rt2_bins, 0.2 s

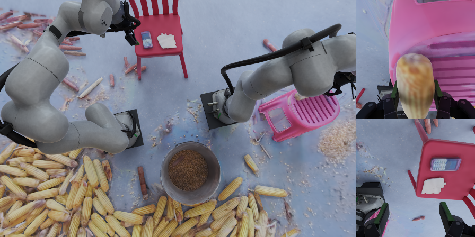R -401 -111 510, 0 26 -97, -100 0 0, 84. L 20 778 335, 5 -35 -94, 99 13 0, 57. Camera 220 -47 1388, -20 5 -98, 23 97 0

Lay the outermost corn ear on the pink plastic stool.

0 128 128 128 128 128 128 20 128 128 127 128 128 128 209
